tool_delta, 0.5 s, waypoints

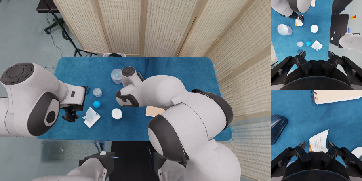R -43 876 329, 0 100 0, -26 0 -97, 85. L -275 567 141, -1 100 0, -2 0 -100, 85. Camera 892, -1 93 37, 100 1 0

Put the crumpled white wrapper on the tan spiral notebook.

R500501496500500500456
